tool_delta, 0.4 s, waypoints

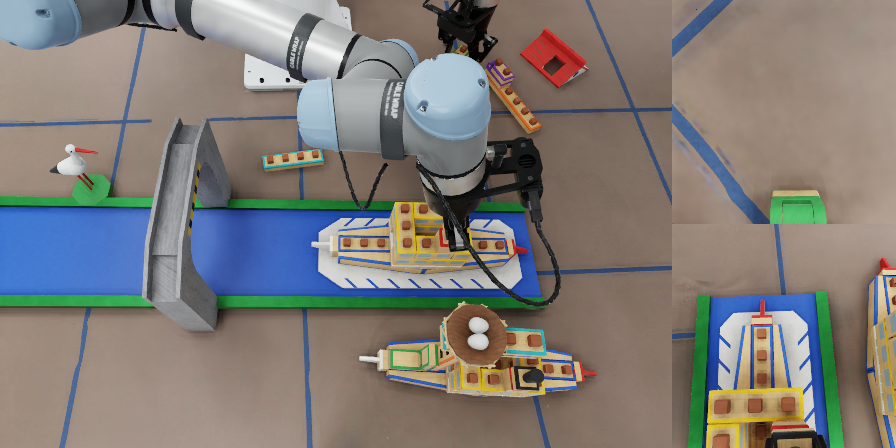R 213 597 275, 31 95 0, -1 0 -100, 31. L 335 777 815, 1 100 0, -77 1 64, 57. Camera 791, 4 91 42, 100 -5 0

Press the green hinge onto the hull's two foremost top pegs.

R500500499500500500470 L500500500500500500496
